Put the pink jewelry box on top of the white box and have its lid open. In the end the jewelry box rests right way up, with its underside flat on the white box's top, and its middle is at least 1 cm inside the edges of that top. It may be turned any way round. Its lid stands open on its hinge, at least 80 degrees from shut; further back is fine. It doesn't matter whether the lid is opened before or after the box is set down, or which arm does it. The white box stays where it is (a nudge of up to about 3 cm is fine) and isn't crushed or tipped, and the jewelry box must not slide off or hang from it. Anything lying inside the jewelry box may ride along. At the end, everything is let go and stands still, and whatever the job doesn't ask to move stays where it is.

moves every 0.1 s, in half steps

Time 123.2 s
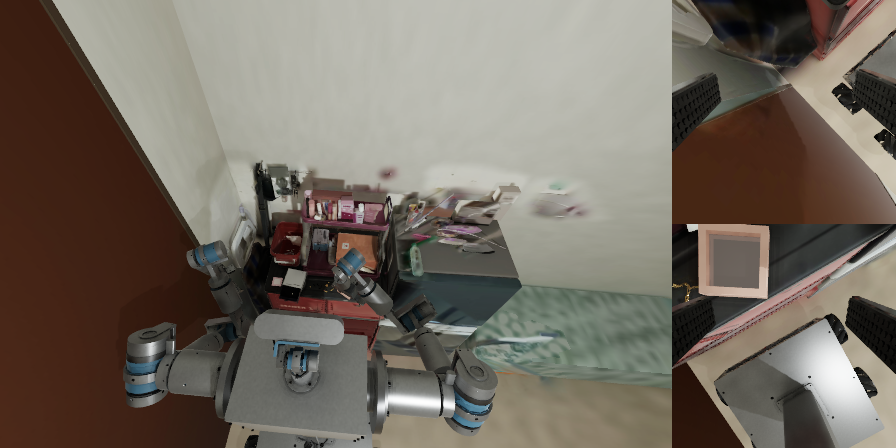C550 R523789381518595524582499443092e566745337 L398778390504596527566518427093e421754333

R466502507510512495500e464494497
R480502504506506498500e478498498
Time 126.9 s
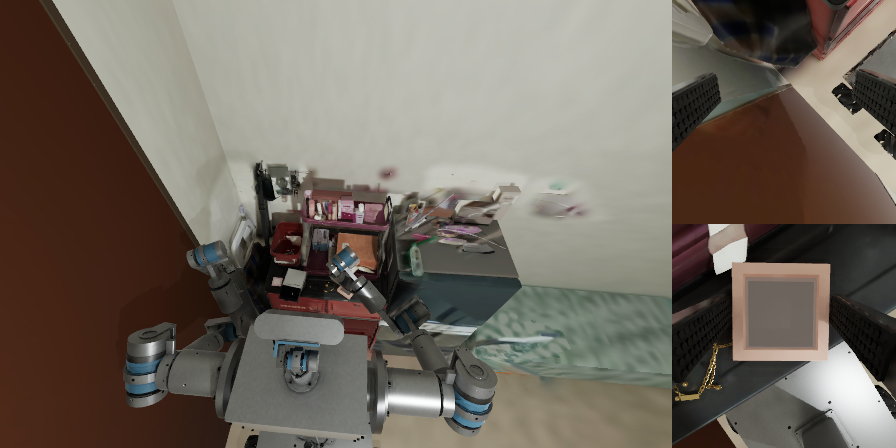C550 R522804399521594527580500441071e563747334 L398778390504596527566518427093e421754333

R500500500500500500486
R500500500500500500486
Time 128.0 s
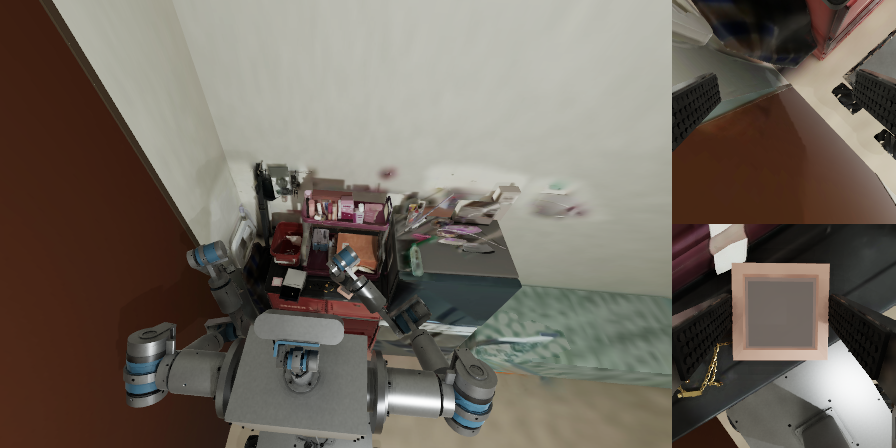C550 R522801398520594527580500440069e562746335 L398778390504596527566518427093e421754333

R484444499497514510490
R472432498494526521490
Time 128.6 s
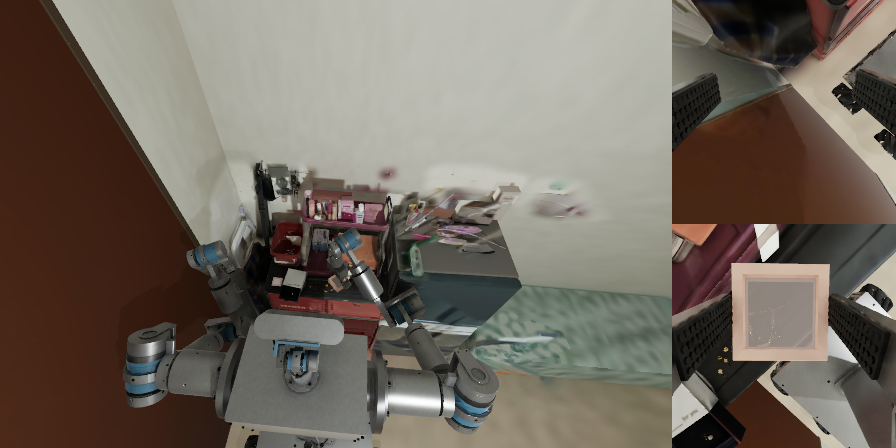C550 R511785398508598520564511424069e555737339 L398778390504596527566518427093e421754333

hold
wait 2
R496500502500502502490e502502500
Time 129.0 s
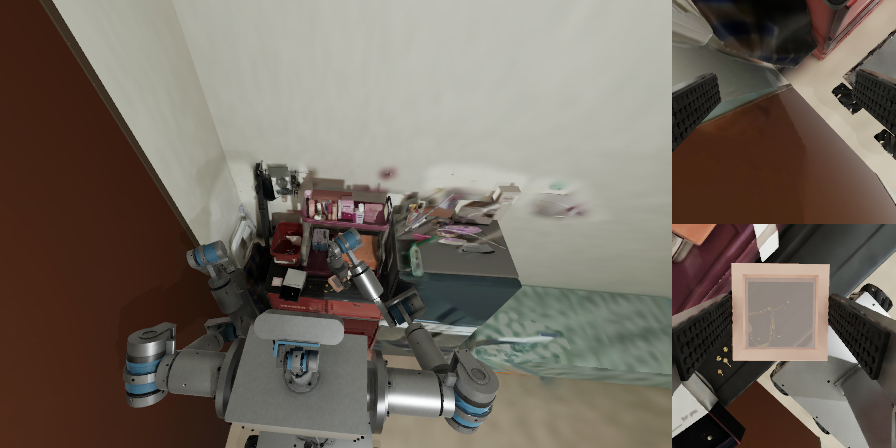C550 R511785398508598520564510424069e555737339 L398778390504596527566518427093e421754333

R486502503500506506490e500502498
R472506502501512512490e500504496
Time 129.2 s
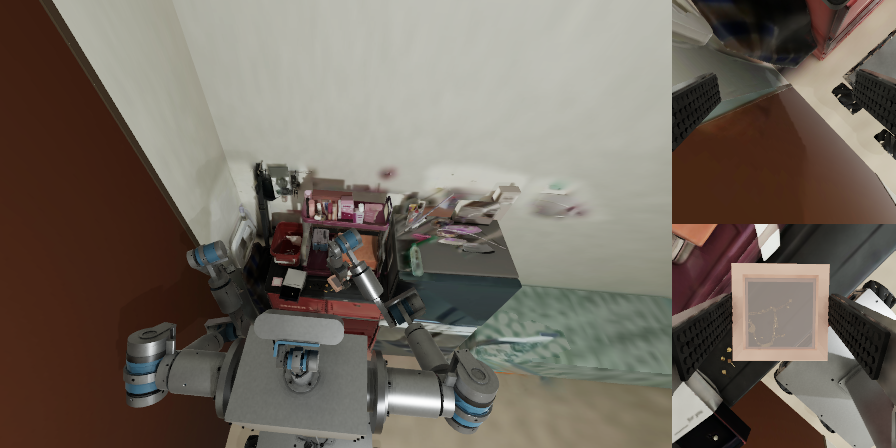C550 R509785398506598520561513422069e555737339 L398778390504596527566518427093e421754333

R456506501503520518490e500506496
R444506502502524522490e498506494
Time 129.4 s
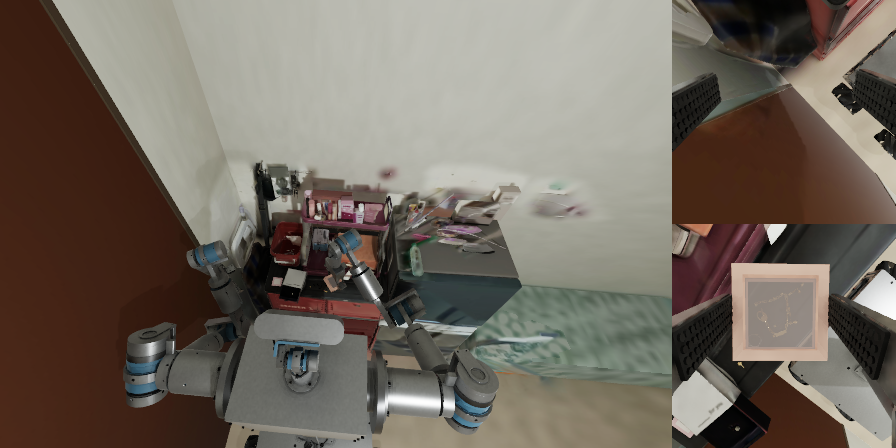C550 R506786398502598520554516418069e555738339 L398778390504596527566518427093e421754333

R434506501500528526490e496506494
R426502500498532530490e495508492
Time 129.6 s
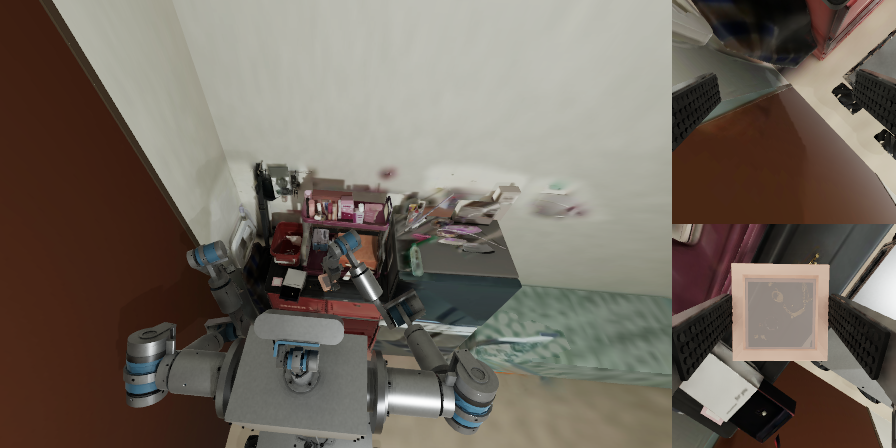C550 R499787399495598521543521412069e555738338 L398778390504596527566518427093e421754333

R420500498497536534490e495508492
R415496497493538537490e495508492
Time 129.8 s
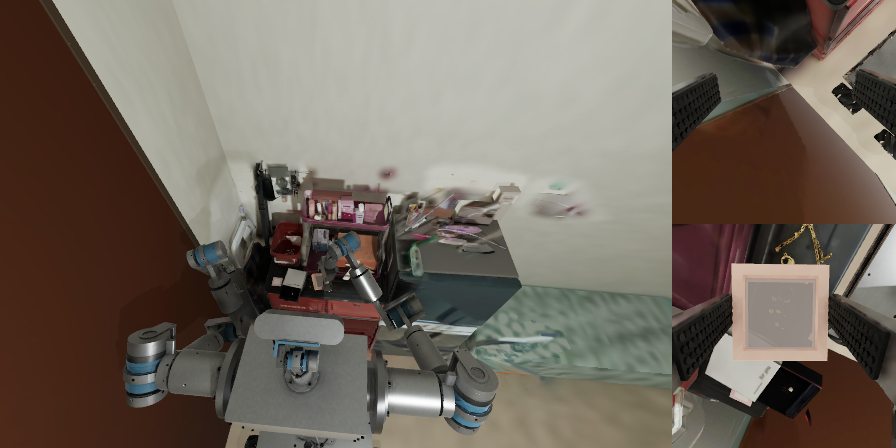C550 R491787399486597521528525407069e554739337 L398778390504596527566518427093e421754333

R415492495491538535490e493506492
R415486495489538535490e493506492
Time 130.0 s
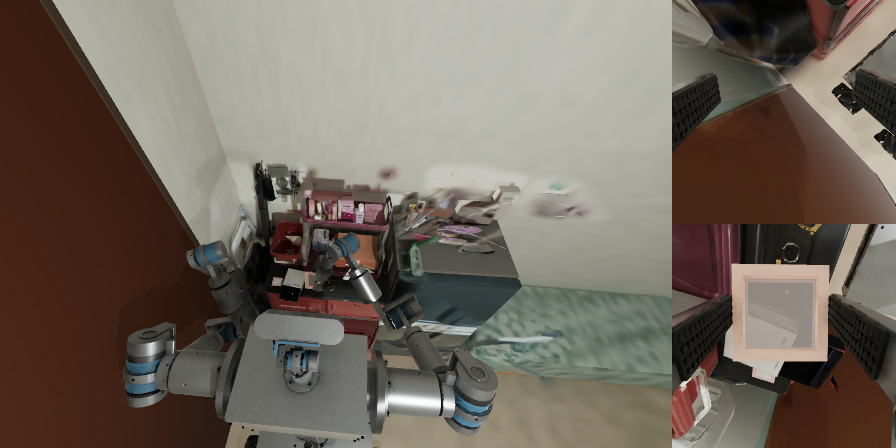C550 R482786398476595521510524403069e554740336 L398778390504596527566518427093e421754333

R417484492487536535490e495508492
R425482492485534533490e495508492
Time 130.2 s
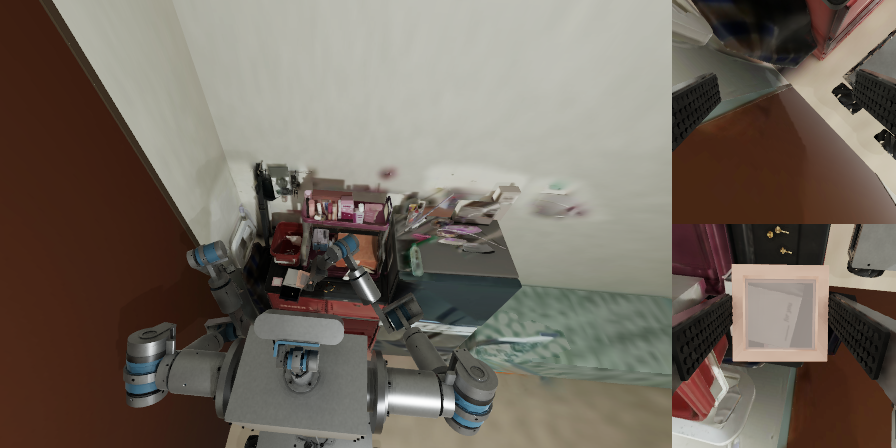C550 R471784397464591520489518402069e553741335 L398778390504596527566518427093e421754333

R433482493484532529490e495506492
R443482492484528527490e496506494
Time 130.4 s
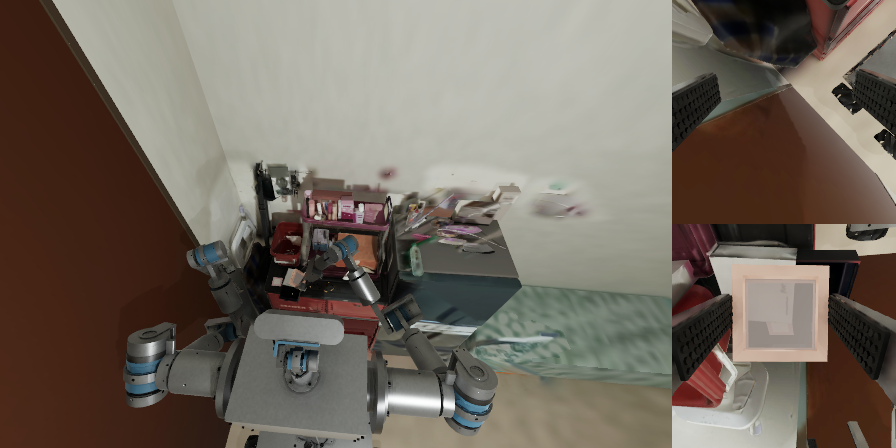C550 R464782397457588520476510403069e553742335 L398778390504596527566518427093e421754333

R453482494486522521490e498504494
R466486497489516515490e498502496
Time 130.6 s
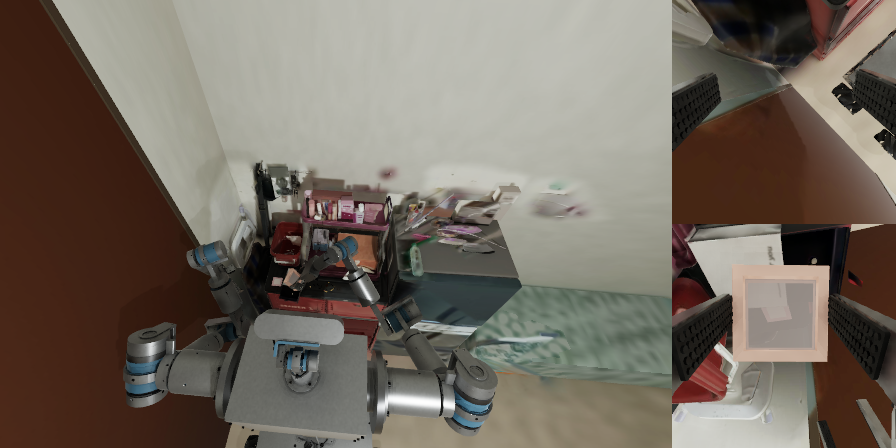C550 R460780396452586519468503405069e552742334 L398778390504596527566518427093e421754333

R480492498495508508490e500502498
R494496498e502504498
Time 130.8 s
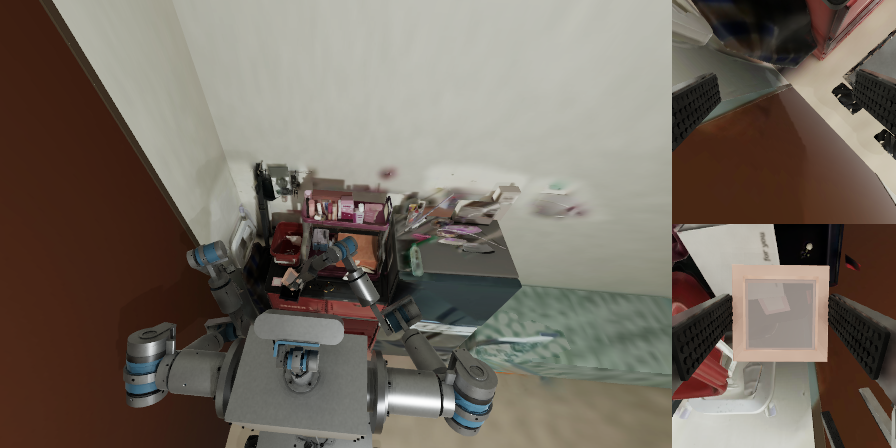C550 R458779396451585519466501406069e552742334 L398778390504596527566518427093e421754333

hold
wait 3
L504502504498504498500e502496504
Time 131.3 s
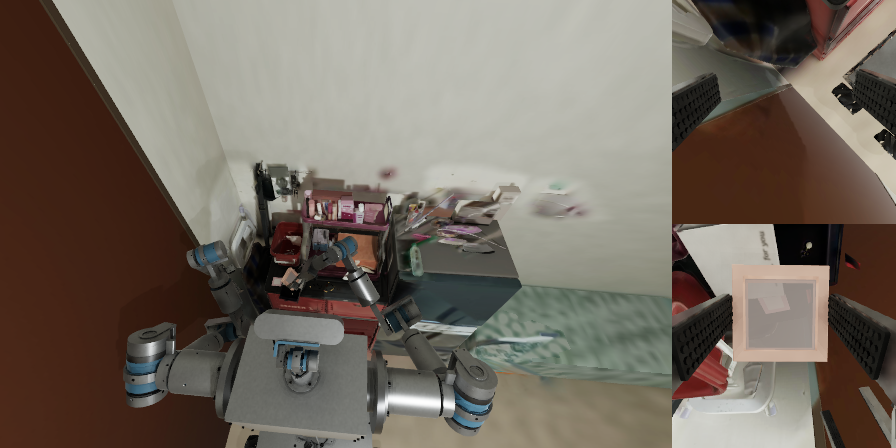C550 R458779396450585518466501406069e552742334 L398779390504596527566517427093e421754333

L517506513496512496500e511486513
L536508521491524493500e520474523
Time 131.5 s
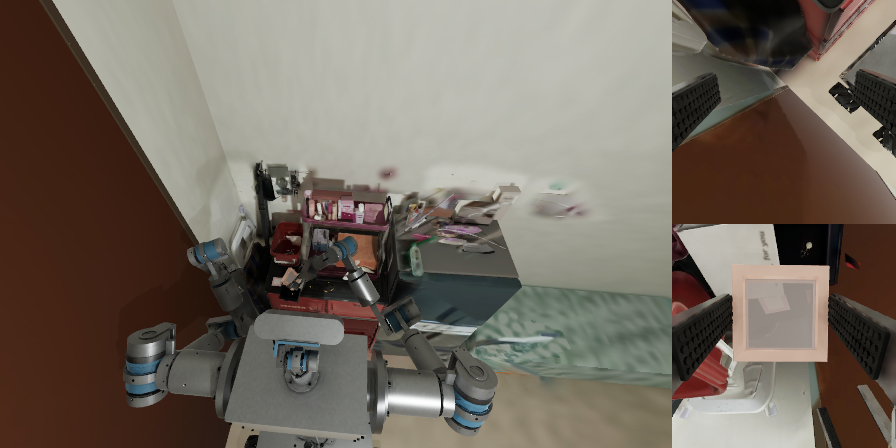C550 R458779396450585518466501406069e552742334 L399779390506597525563516424093e422753334

L558510530487536487500e527460534
L577510534486546481500e533448540
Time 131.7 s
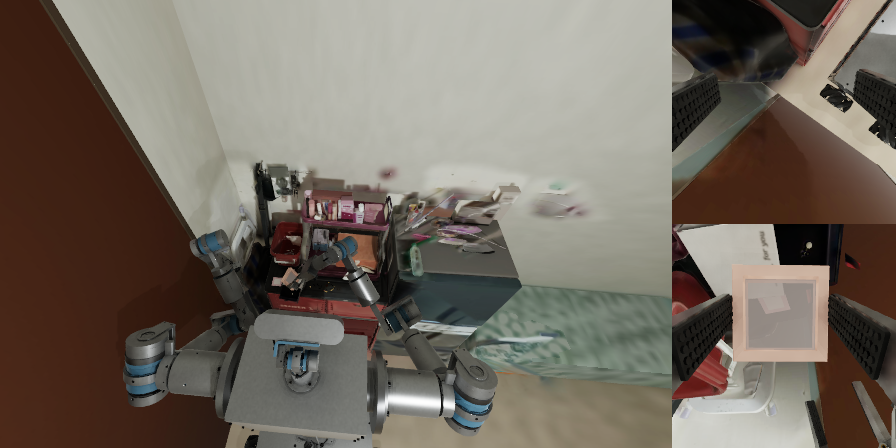C550 R458779396450585518466501406069e552742334 L408781394516597517549507413093e426748339

L597506533488556479500e537440539
L615500529490562475500e539434537
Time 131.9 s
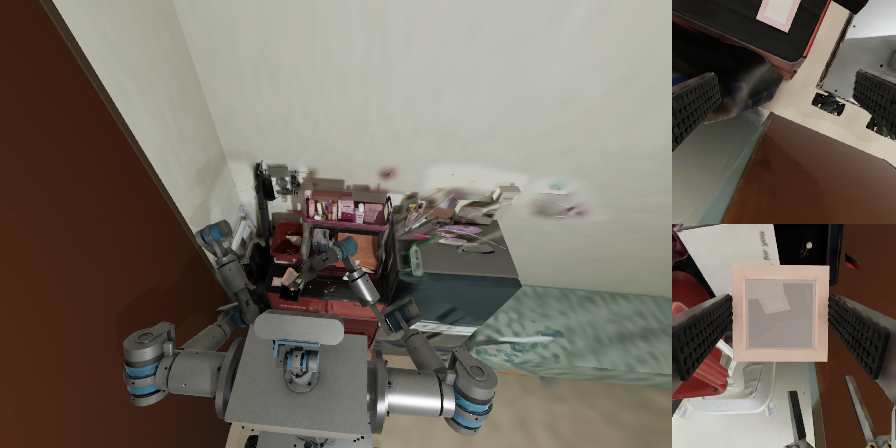C550 R458779396450585518466501406069e552742334 L418782398527596508528500404093e430741343

L624492522494566472500e539430535
L627484512498566472500e536432527
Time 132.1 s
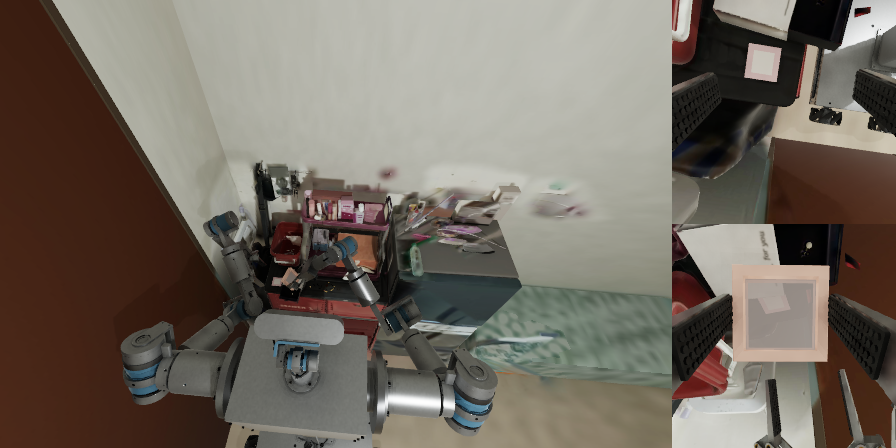C550 R458779396450585518466501406069e552742334 L428781399535593500510497401093e433736346

L622478501500562474500e532438522
L608474496502554476500e525446516
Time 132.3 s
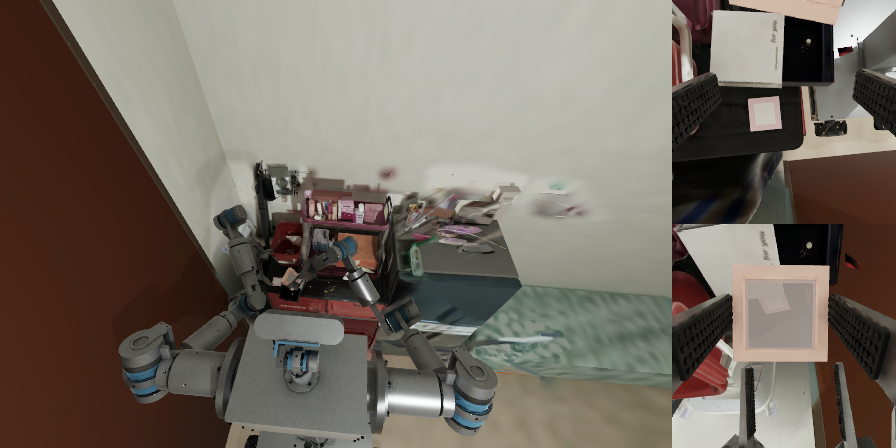C550 R458779396450585518466501406069e552742334 L441779399544590491485497401093e436729348

L584478494503542482500e519460513
L550486494501524490500e511476507
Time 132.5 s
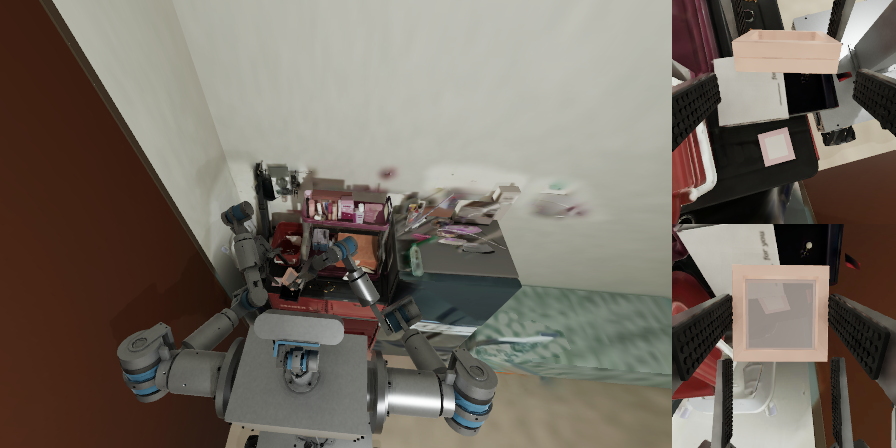C550 R458779396450585518466501406069e552742334 L452777398548586483468500405093e438724349

L518494497500508496500e504490502
L504498500
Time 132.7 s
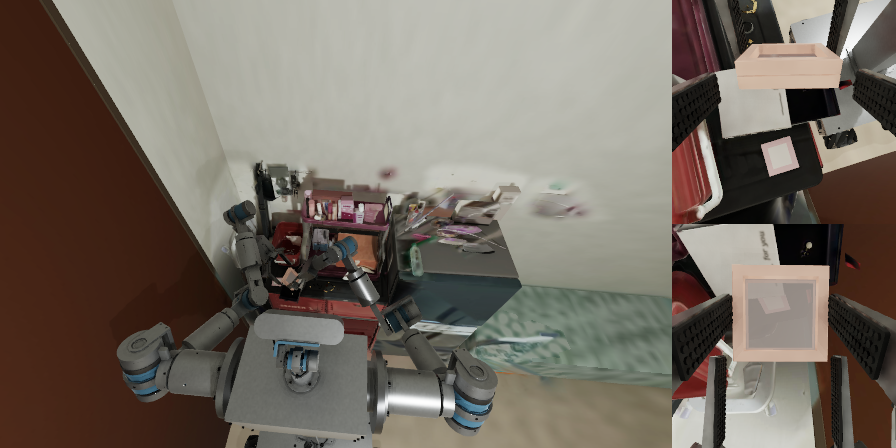C550 R458779396450585518466501406069e552742334 L453776398549585482466500406093e439724349

hold
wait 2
L500502500500502500495
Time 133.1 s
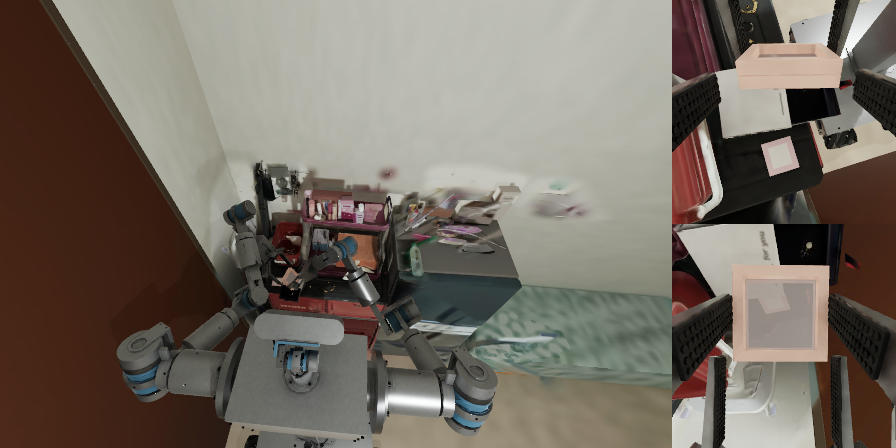C550 R458779396450585518466501406069e552742334 L453776398549585482465500406093e439723349

L500504498500502500495
L500504498500502500495
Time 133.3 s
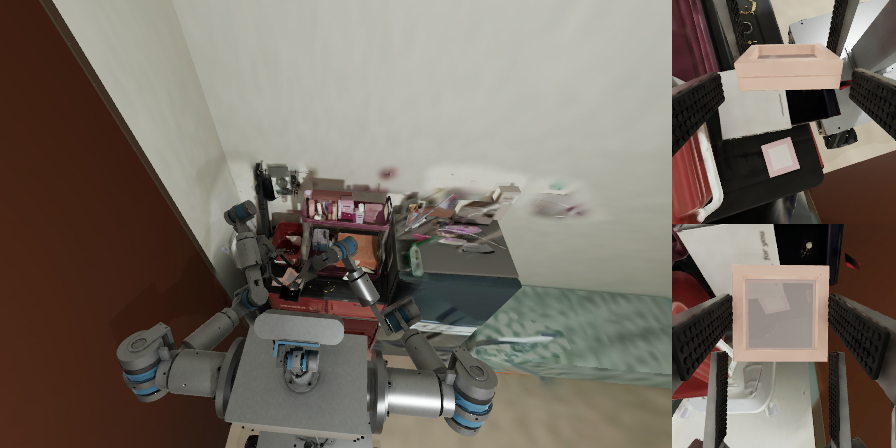C550 R458779396450585518466501406069e552742334 L453776398549585482465500406089e439723349

L502504498e510494497
Le510492495
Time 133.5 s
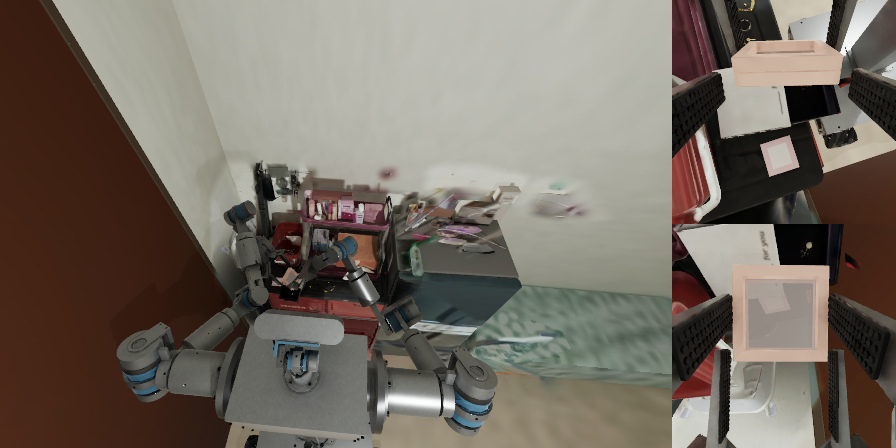C550 R458779396450585518466501406069e552742334 L453777398549585481464500407089e439723349

L502502500500500502495
L502504500502500502495
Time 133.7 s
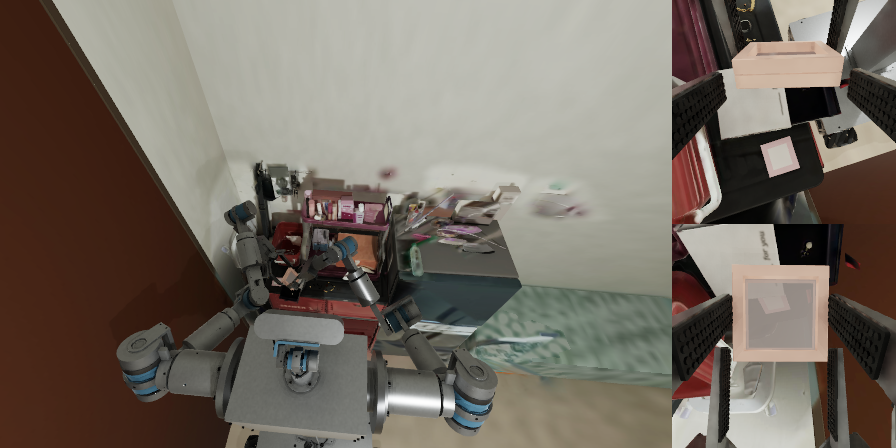C550 R458779396450585518466501406069e552742334 L453777398548586482464500407086e440723349

L502504498502500500495
L500506498500500500495
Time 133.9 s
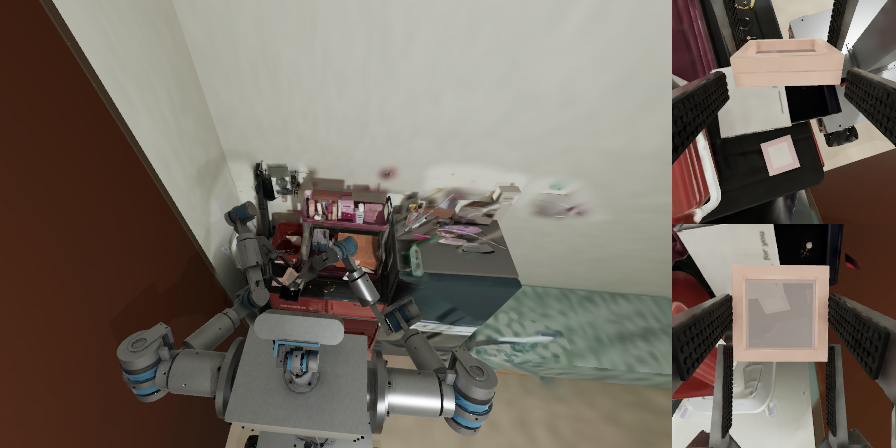C550 R458779396450585518466501406069e552742334 L453778398548586482465500407083e440723349

L500504498498500500495
L500500500500500500495
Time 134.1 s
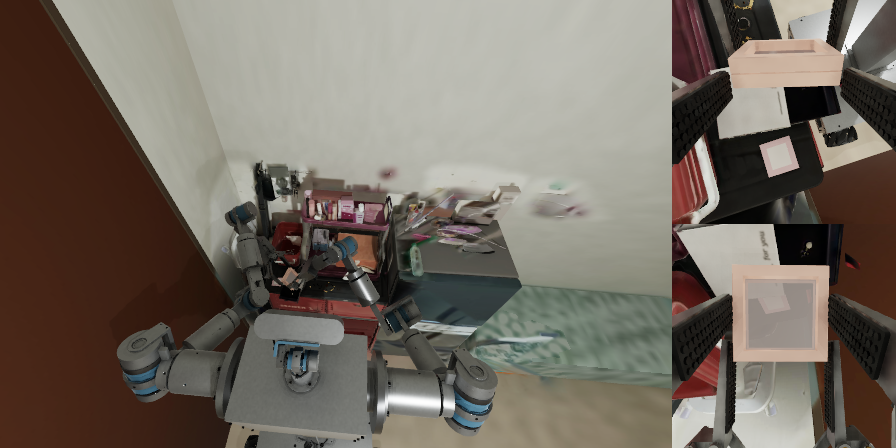C550 R458779396450585518466501406069e552742334 L453778398548586482464500407080e440724349

L500500500500500500495
L500500500500500500495
